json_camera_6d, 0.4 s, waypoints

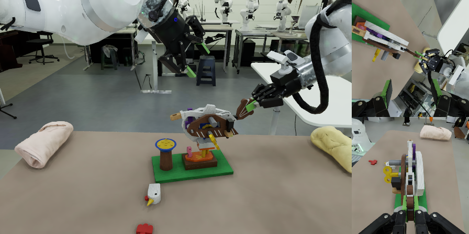R 234 -36 783, -87 49 5, -21 -46 86, 11. L 60 -143 652, 57 52 64, 51 -83 22, 70. Camera 541, 0 -89 -45
{"right": {"position": [0.234, -0.036, 0.783], "rotation": [-0.445, -0.742, -0.501, -0.209, -0.458, 0.864], "gripper": 0.011}, "left": {"position": [0.060, -0.143, 0.652], "rotation": [-0.641, -0.200, 0.741, 0.509, -0.833, 0.215], "gripper": 0.070}}

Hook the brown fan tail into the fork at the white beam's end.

{"right": {"position": [0.237, -0.032, 0.787], "rotation": [-0.363, -0.782, -0.507, -0.215, -0.459, 0.862], "gripper": 0.000}, "left": {"position": [0.060, -0.143, 0.652], "rotation": [-0.641, -0.197, 0.742, 0.508, -0.834, 0.217], "gripper": 0.070}}
